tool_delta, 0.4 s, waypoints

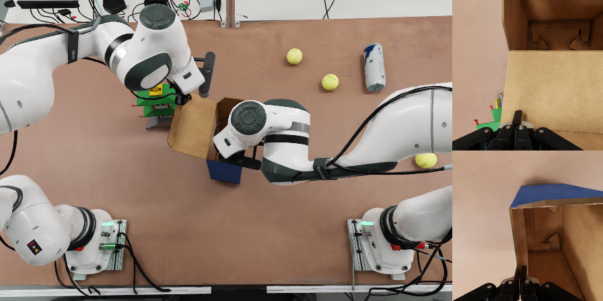R 52 812 339, 4 96 26, -98 -2 21, 4. L -133 742 464, 3 99 10, -15 10 -98, 0. Camera 1039, -1 94 35, 100 1 0

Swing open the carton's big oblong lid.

R500500500500500500515 L511498493500500500501
